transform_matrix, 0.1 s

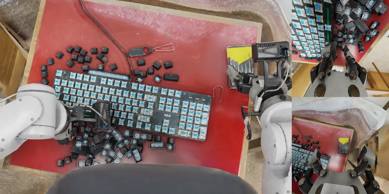R 461 -237 175, 80 13 -58, 14 -99 -2, 121. L 297 199 40, 1 -10 -99, -100 -9 0, 20. Camera 187 0 987, 21 1 -98, 7 -100 0
right matrix: 0.578 0.143 0.803 0.461 0.065 -0.990 0.129 -0.237 0.813 -0.022 -0.581 0.175; gripper: 0.121
left matrix: 0.093 -0.996 0.009 0.297 -0.990 -0.093 -0.102 0.199 0.103 0.001 -0.995 0.040; gripper: 0.020

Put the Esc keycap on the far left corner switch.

left matrix: 0.093 -0.996 0.005 0.295 -0.991 -0.093 -0.101 0.200 0.101 0.004 -0.995 0.039; gripper: 0.019
